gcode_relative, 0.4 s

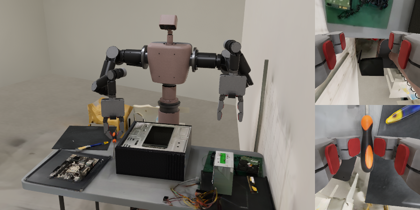R 369 -284 18, 6 2 -100, 31 -95 0, 18. L 346 434 215, 2 0 -100, 3 -100 0, 104. Camera 2072 432 912, -91 -23 -34, -24 97 0

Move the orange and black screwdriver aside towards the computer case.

T1 G91 G1 X0.3 Y0.1 Z11.8 A0.0 B0.0 C0.0 S17.0
T2 G91 G1 X0.0 Y0.0 Z0.0 A0.0 B0.0 C0.0 S104.8
